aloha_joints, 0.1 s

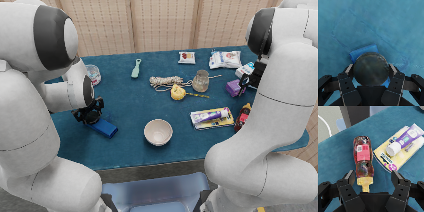R joints -16 31 -11 -106 12 99 135, 440 -431 94, -48 38 -79, 57 82 5, 68. L joints -19 9 21 -157 -11 164 -72, 393 275 43, 0 0 -100, 62 -79 0, 61. Camera -200 0 871, 62 -3 -79, -4 -100 0
[-0.340, 0.152, 0.367, -2.734, -0.191, 2.868, -1.251, 0.72, -0.276, 0.548, -0.196, -1.846, 0.217, 1.727, 2.357, 0.80]

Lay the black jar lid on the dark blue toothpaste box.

[-0.337, 0.149, 0.364, -2.740, -0.190, 2.874, -1.248, 0.26, -0.249, 0.478, -0.203, -1.907, 0.152, 1.746, 2.338, 0.80]
